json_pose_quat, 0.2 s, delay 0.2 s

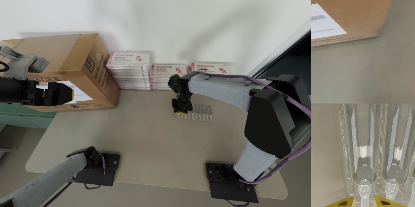R 278 -94 28, -14 -1 -99, -6 -100 1, 14. L 198 357 308, 47 0 -88, 0 -100 0, 94. Camera 51 9 555, 47 7 -88, 8 -100 -4
{"right": {"position": [0.278, -0.094, 0.028], "rotation": [0.005, 0.997, -0.030, -0.071], "gripper": 0.014}, "left": {"position": [0.198, 0.357, 0.308], "rotation": [0.000, 0.970, -0.001, 0.244], "gripper": 0.094}}

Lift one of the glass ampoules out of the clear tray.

{"right": {"position": [0.276, -0.095, 0.020], "rotation": [0.006, 0.997, -0.031, -0.072], "gripper": 0.013}}
